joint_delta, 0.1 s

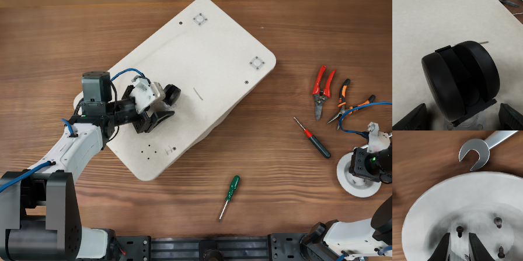R joints -40 96 46 -42 -6 -27, 193 -396 26, 5 10 -99, -25 -96 -11, 14. L joints -3 94 45 -3 50 44, 354 107 131, 38 -78 -50, -90 -44 0, 59. Camera 33 26 909, 30 0 -95, -2 -100 -1

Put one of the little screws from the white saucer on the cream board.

R499501498503500501499 L499499497497493495495
